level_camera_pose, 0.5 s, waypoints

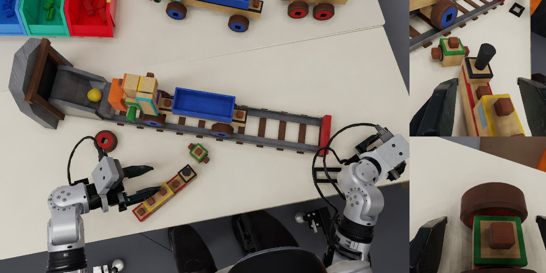R 420 787 157, 74 50 46, 56 -8 -82, 67. L -107 719 84, 89 34 31, 42 -31 -85, 43. Camera 822, 0 97 23, 100 0 0
R605697289574550546556492418067 L473680271589534531542469415043

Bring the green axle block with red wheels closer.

R608698291574549545555493417068
